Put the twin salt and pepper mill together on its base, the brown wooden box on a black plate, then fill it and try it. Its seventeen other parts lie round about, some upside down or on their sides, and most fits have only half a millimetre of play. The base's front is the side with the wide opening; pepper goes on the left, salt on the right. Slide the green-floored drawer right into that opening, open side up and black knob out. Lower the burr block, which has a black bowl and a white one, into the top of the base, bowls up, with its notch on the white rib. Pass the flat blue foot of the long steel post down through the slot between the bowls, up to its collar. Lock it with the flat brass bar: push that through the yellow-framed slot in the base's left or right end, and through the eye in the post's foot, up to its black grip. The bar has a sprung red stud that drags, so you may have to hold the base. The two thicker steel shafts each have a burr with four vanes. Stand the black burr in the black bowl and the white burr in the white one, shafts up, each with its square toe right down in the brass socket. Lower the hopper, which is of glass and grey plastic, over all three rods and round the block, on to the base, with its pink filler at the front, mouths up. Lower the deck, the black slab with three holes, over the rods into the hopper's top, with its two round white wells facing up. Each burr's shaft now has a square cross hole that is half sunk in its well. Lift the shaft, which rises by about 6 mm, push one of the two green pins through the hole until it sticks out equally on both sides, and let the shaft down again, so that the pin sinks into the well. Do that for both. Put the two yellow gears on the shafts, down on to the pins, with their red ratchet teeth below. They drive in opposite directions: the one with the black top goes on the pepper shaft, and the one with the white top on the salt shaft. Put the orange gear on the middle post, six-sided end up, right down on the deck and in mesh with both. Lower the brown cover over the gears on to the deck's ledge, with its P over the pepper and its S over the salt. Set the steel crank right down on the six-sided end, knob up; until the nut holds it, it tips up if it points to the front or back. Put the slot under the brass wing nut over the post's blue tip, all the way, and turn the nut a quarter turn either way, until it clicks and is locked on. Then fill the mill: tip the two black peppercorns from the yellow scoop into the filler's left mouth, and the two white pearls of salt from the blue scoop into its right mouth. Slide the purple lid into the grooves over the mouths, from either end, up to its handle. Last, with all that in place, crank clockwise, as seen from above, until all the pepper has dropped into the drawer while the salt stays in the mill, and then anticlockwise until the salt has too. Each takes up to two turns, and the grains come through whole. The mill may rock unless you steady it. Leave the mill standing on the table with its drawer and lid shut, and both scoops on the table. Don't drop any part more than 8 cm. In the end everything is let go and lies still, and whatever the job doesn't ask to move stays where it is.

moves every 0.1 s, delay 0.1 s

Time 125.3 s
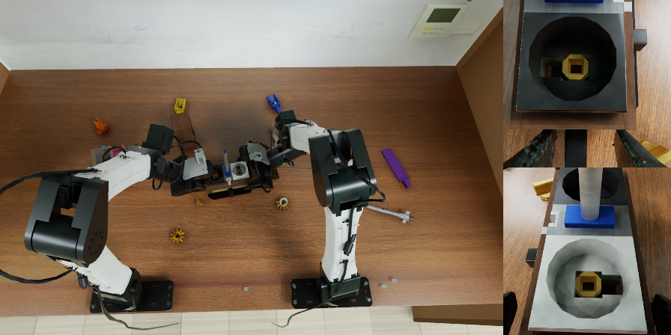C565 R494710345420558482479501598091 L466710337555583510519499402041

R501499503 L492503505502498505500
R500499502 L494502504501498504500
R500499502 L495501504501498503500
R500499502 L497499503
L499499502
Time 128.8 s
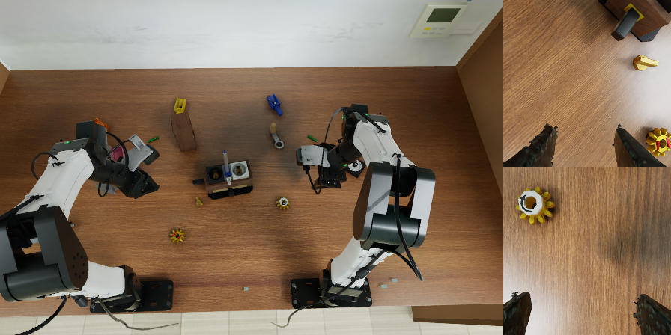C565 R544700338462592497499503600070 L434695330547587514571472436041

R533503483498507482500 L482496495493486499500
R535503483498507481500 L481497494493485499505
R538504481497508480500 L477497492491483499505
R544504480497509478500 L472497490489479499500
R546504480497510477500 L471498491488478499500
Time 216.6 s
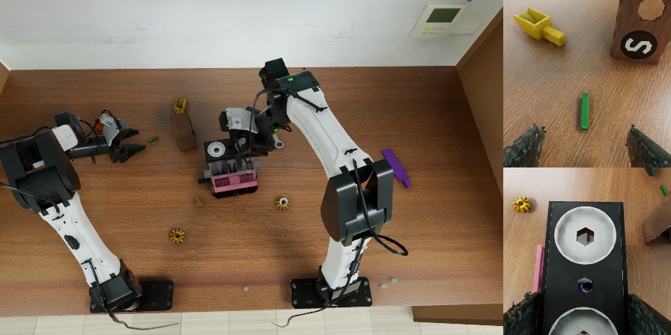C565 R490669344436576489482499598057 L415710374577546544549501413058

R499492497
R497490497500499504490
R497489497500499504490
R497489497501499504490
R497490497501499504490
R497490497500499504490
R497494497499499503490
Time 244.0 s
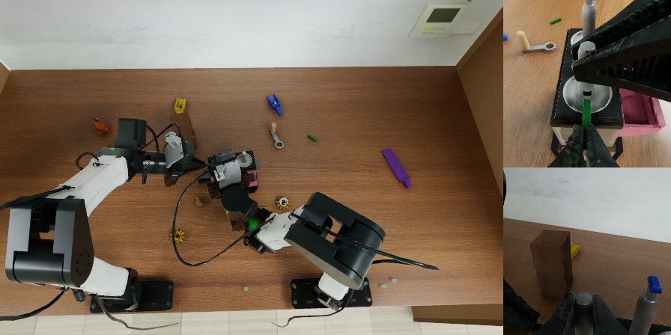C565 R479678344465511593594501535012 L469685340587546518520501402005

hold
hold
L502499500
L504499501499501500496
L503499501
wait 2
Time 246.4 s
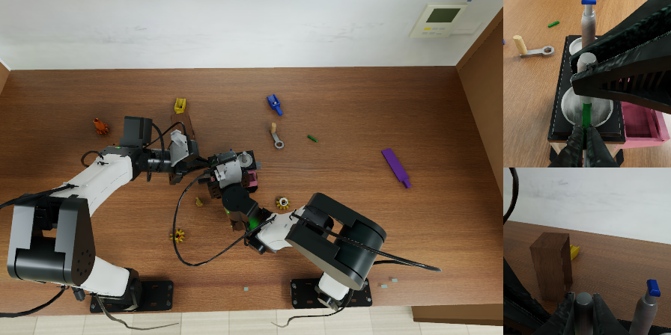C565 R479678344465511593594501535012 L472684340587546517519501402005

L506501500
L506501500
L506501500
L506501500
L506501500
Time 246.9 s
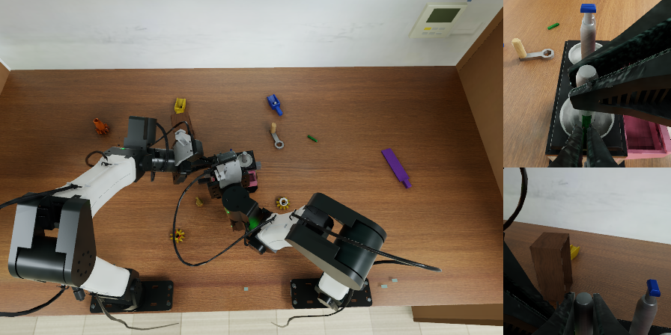C565 R479678344465511593594501535012 L475684341587547517519501402005

L506501500
L506501500
L504501500
L502501499
hold
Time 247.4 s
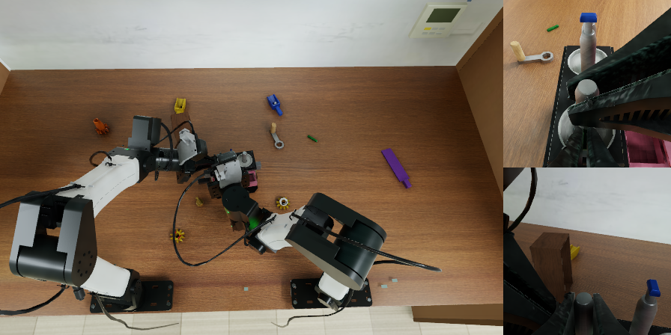C565 R479678344465511593594501535012 L477684341587547517519501402005

hold
L501501499500501500519
L501501499500501500519
L500501499500501500514
hold
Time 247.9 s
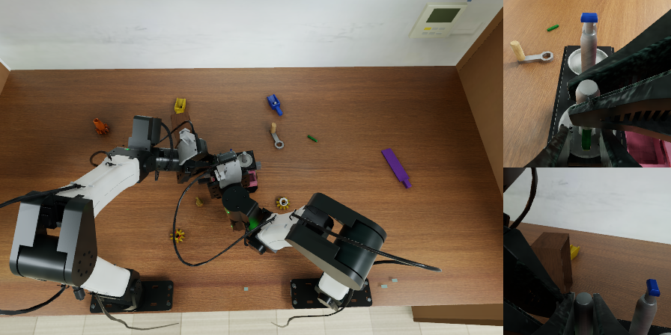C565 R479678344465511593594501535012 L477685341587547517519501402022

hold
hold
L494495499
L488491499
L484485502503499500500
L483481506506499500500
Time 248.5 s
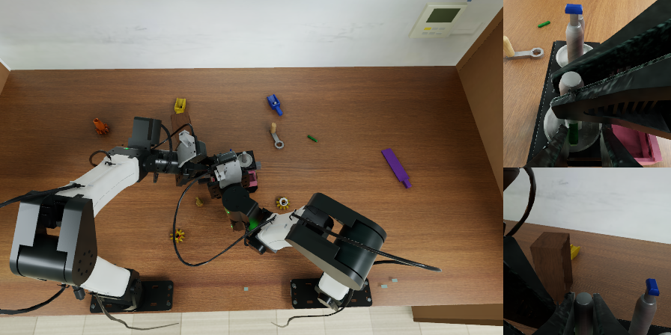C565 R479678344465511593594501535012 L476685339587547513517496402023

L486480506507499500500
R500502500 L488479508508499500500
R500503500 L488480507507499501500
R500504500499500499500 L488481507507498501500
R500505500 L488481508508498501500
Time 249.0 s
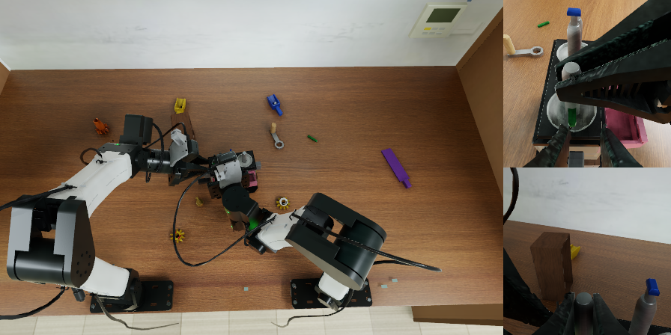C565 R479678344465511593593501535012 L472682338588546512516495402023

R499505500 L489482508507498501500
R499508500498500498500 L491485508506498501500
R499510500498500498500 L493487508506498501500
R500510500 L494488507506498501500
R500510501 L494488507505498501500
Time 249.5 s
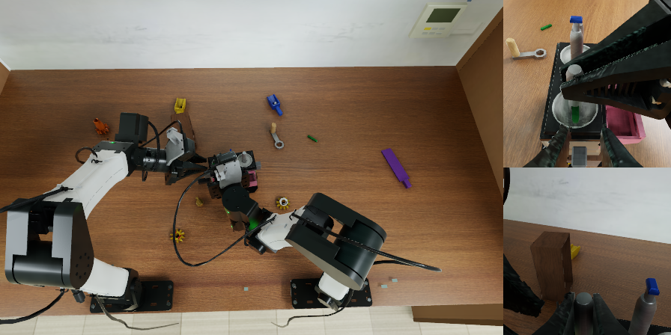C565 R479678344465511593593501536012 L471681338588546513516496401023

R500510501498500498516 L494488507505498501500
R500510500498500498516 L495491506504498501500
R500509500498500498509 L497496504503499501500
R500509500 L498499502
R500509500 L498501502
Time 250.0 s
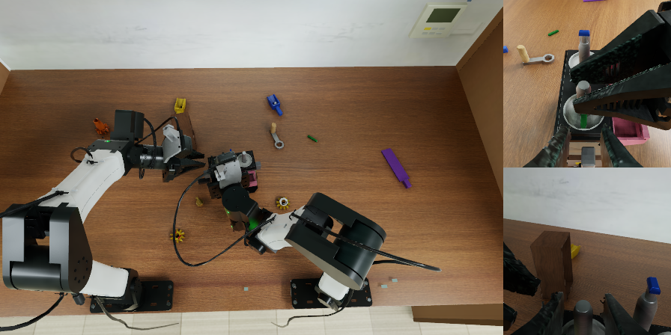C565 R479678344464511593593501536027 L470677339588545516518501402023

R500507500 L499501501
R500505500
R500502500
hold
hold
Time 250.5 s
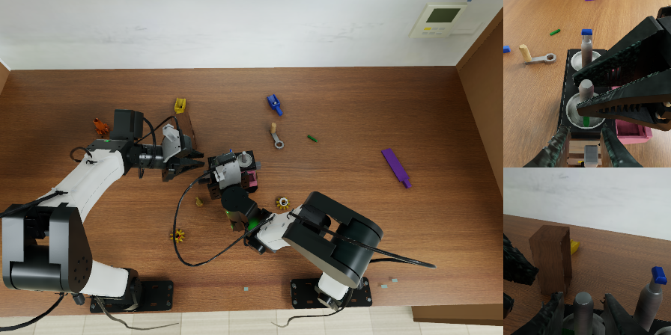C565 R479680344465513593593500536027 L469678340587546517518501402023

hold
hold
R502498492 L492490496500495499500
R503495484 L485481492501489498500
R515489476499499501500 L486480488501484497500
R524479471500499502500 L492489485499481496500
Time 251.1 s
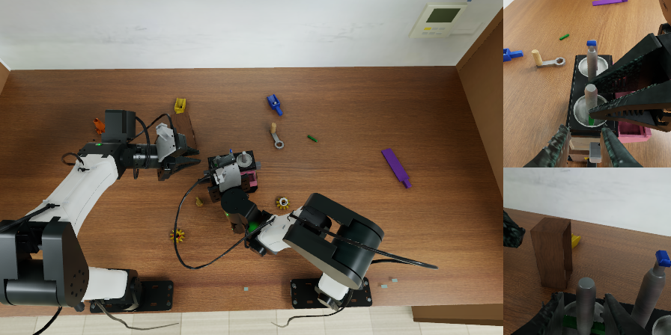C565 R480682341464516592593498537027 L467671339586544525524508403023

R522477479501500504500 L496502488493484496500
R525486495501499503505 L498509490489485496500
R532500509499497500505 L500512493490485496500
R538506515497494498500 L502511492492484496500
R526502511498492498500 L503511493492487496500
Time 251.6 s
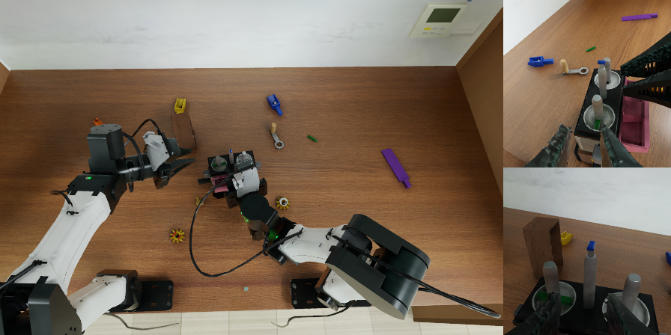C565 R492678339464517592593499537031 L465666336582537544542514410023

R521502508499489498500 L503513494491486496500
R523504509499487498500 L504514495492485496500
R529507511498486497500 L504513494493483496500
R516504504499487497500 L502513497493486497500
R513504503499485497508 L501515499493485497500
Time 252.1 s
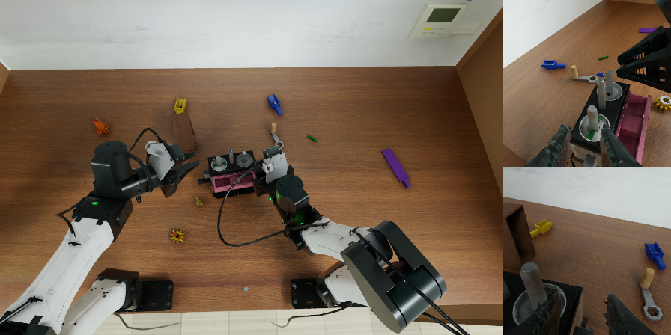C565 R507682347460523589591499541031 L467664333576533556555512418023

R519506505499485497508 L502516500495484497500
R527508510499486497500 L504515498496482497500
R514506504499486497500 L501515500495484497500
R512506506499485497500 L499516502495483497500
R517501511501485497500 L500516502495482497500
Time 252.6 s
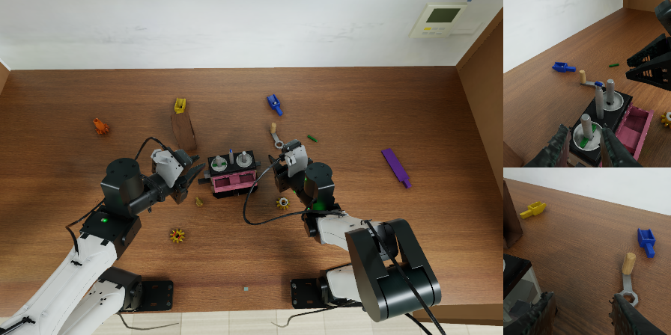C565 R518687350453530583587500550038 L471663332569529567567511426023

R525502517501486497500 L502516500496481497500
R515498511503487498500 L498515502497484498500
R514498511503486498508 L496516503497483498500
R519501513502486497508 L498516503497482498500
R528503518502487496500 L501515500498481497500
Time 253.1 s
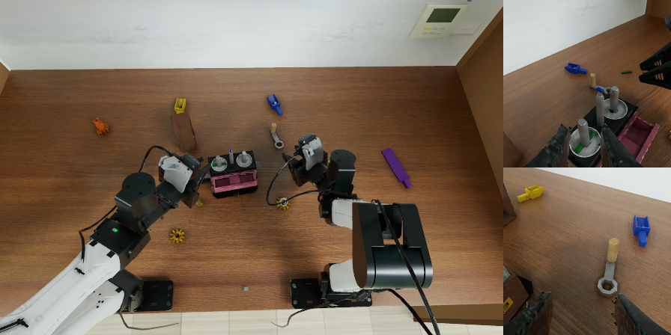C565 R529692356446536576582502558044 L474664331559525576577509437023

R518497514505488497500 L497516502497483498500
R518497513506487497500 L495519503497482499500
R522501514504487497500 L497519503497481499500
R531505518504487496500 L500519501498481499500
R521499514506489496500 L496519502498483499500
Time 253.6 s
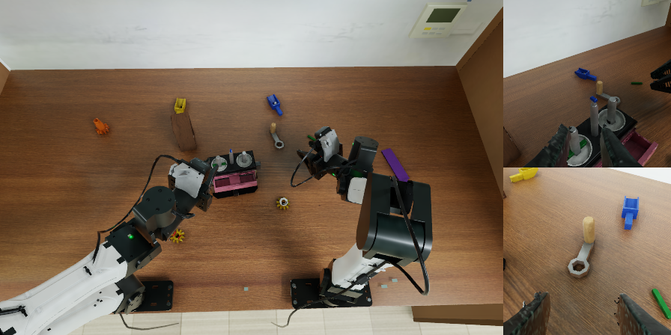C565 R541698362440542568576505565045 L478663330548521585586507449023

R521498515508488496507 L496519502498482499500
R524501516506488496507 L500520501499481499500
R528504517506489496500 L502520500499481499500
R528503518508489495500 L503518501500478498500
R526502518508489495500 L506514501501477497500
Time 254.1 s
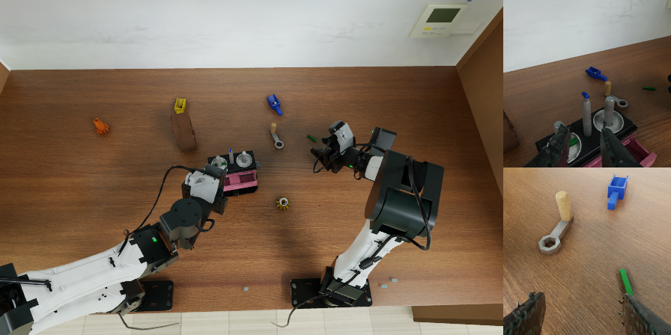C565 R552704367434546559570508571052 L483667329534520592593506464023

R520499514509491496500 L503509502501480497500
R516498512509492496500 L504505503503480495505
R512498510507493497500 L506504503504481494505
R511499511507494498500 L509507501503483496500
R505500510507496499500 L505508500502485497500
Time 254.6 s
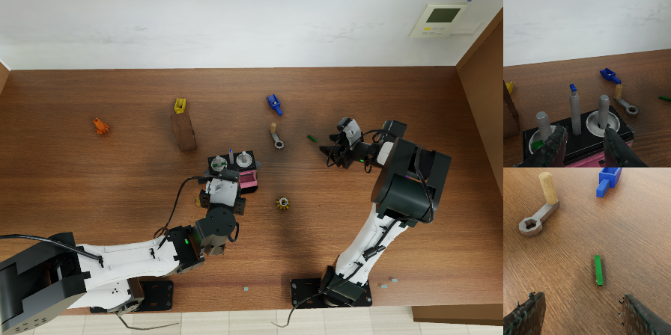C565 R559707371431548554564505577052 L489671330516517597598504483027

R500501509506497500500 L504505500502487497500
R496501508505497500500 L503504500502490497500
R494501508504497501500 L503504499502491497500
R494500509504498501500 L503505498502492497500
R493500509503498501500 L505505498501493497500
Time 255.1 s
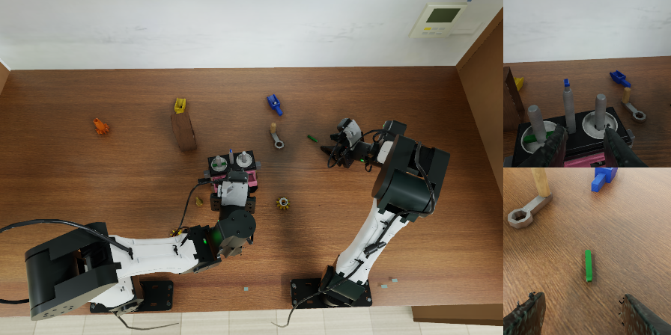C565 R560710373431548555563502578052 L491673330505515599600503494027

R491501508502498502500 L505506498501493498500
R493500506 L503505498501495498500
R495499505 L501506498501496500500
R497497504 L499506498501497500500
R497497504 L500505498
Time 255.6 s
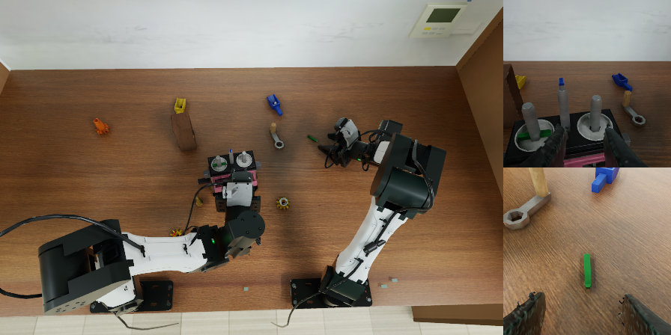C565 R558711374431547555562501578052 L493673330501513599600501499027

R497497504 L500505497
R497497504 L500505497
R497496503 L500504498
R498496503 L499502499
R499496502
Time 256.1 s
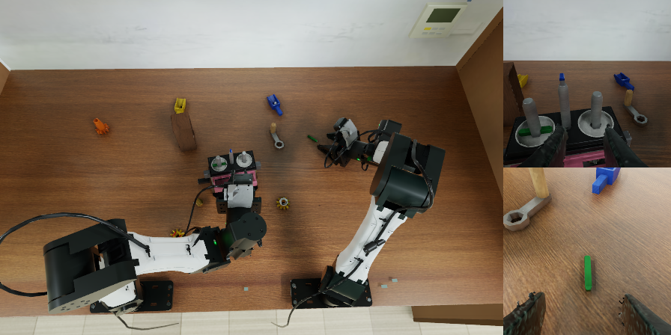C565 R558711375430546555562501578052 L493674330500513599600501500027

R500498502
hold
hold
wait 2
R497505503500499499505
R494508507500498499505
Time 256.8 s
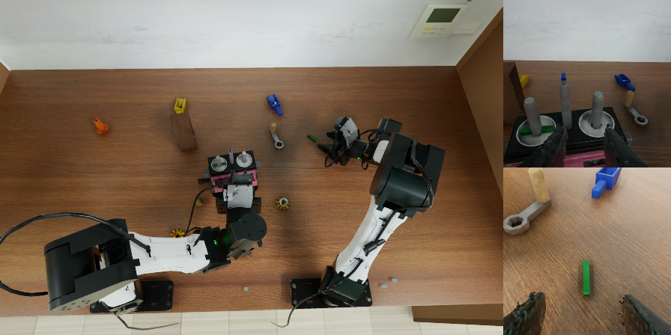C565 R557710375430545555562501579053 L493674330499513599600500501027

R492511508500497499500
R495508505
R497507503
R498506503
R496507503
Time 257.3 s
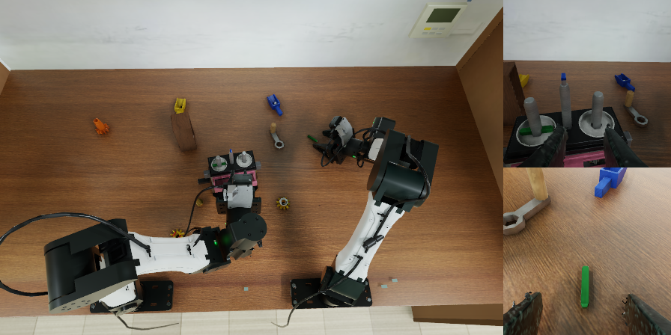C565 R555713378428545553559500581056 L493674330499513599600500501027

R496509503
R496509503
R497509502
R499506501
R501505500
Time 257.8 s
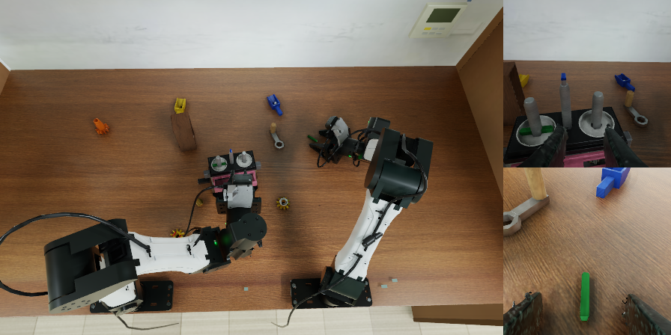C565 R552715379427544552558499581056 L493674330499513599600500501027

R502504500
R502504500
R502504500
R502504500
R502504500
R502503499
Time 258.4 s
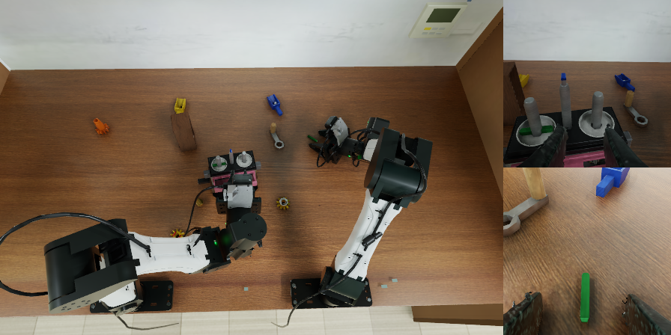C565 R552716379428545553559500581056 L493674330499513599600500501027

R501502499
hold
hold
hold
hold
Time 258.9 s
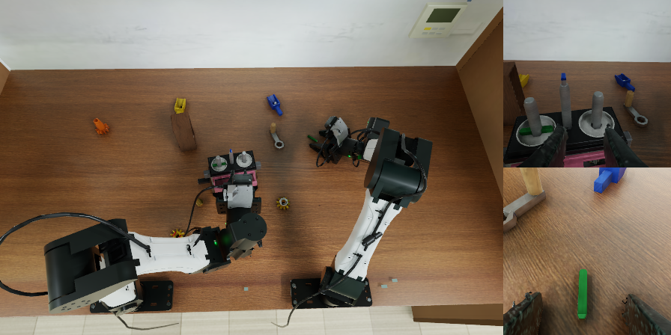C565 R553716379429546553559500580056 L493674330499513599600500501027

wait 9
R500500499500500501460
R500500500500500501460
R500500500500500501464
R500500500500500501483
hold
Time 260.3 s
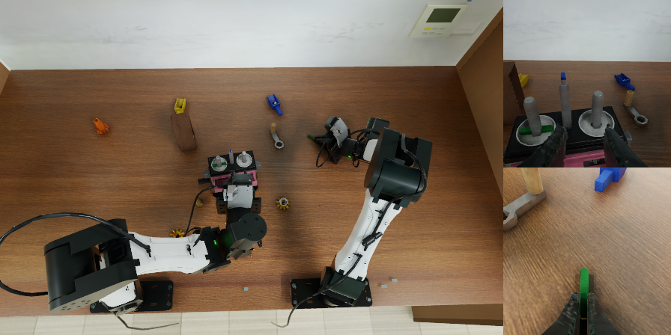C565 R553716379429546553559500580005 L493674330499513599600500501027

hold
hold
hold
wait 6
R501485499 L505502510494500500500
R502470499 L509503520489500500500
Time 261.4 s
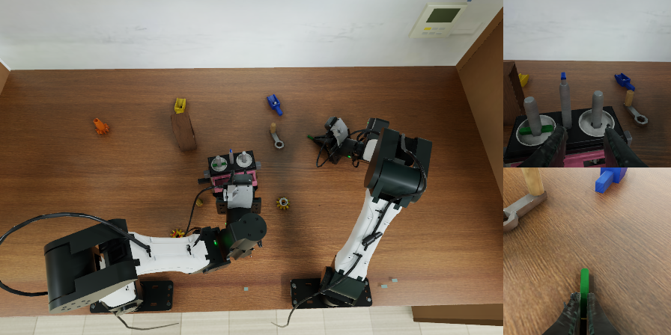C565 R553716379428545553559501581005 L493675330499514599600503500027

R502464499 L514495523490500494500
R497453501505497497496 L513489524495499488500
R492446500507494496496 L509495521497499491500
R489444500508491496496 L505499520498499495500
R485442500511488495496 L505496516500499496500
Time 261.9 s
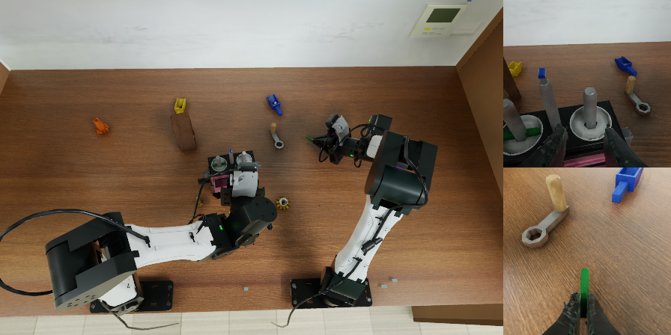C565 R550709374425547547558511581005 L495678336499525597600504499027

R481441498513485495496 L504492511501499496500
R480445496513485495496 L504489508501499497500
R479448495515484496496 L503488508501499497500
R476450491514482496496 L503488508502498497500
R478455492514483496496 L502489508502498497500
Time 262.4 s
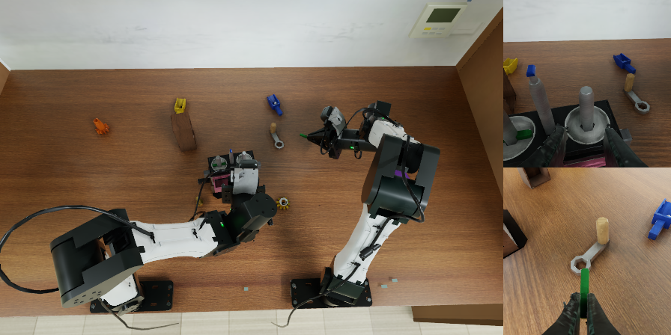C565 R542695368418547533543513589005 L496679337501526596600503499027

R476456492516482496496 L501491506
R474457489516481497496 L500495503
R478462492516483497496 L500497502
R477462491517482497496
R474462487515481498496
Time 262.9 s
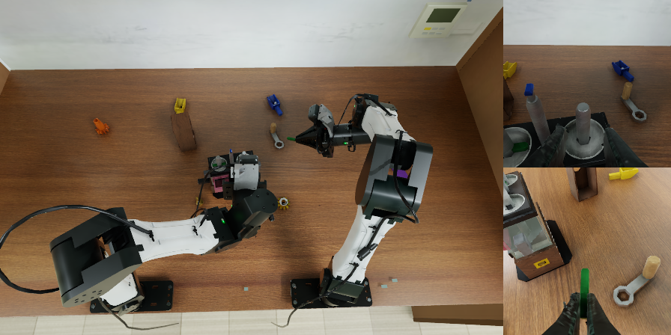C565 R532686361412546515523513596005 L496677339500525597600500500027

R478468490514484498496
R477474490515483498496
R478478487512484499496
R478481488512484499496
R482490491511486498496
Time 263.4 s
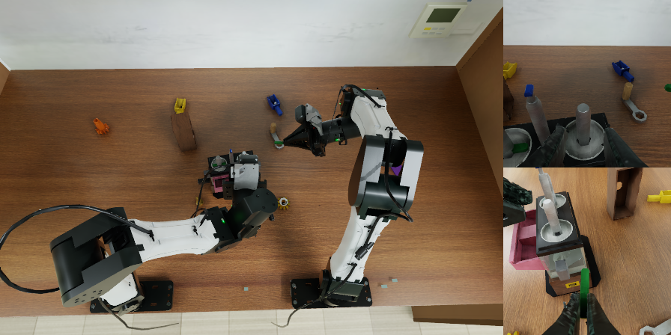C565 R522678354410544499503509600005 L496677339500525597600501500027

R487497493510489498496
R490502494507490498496
R492504494505492498496
R493505495504493498496
R494503495504493498496
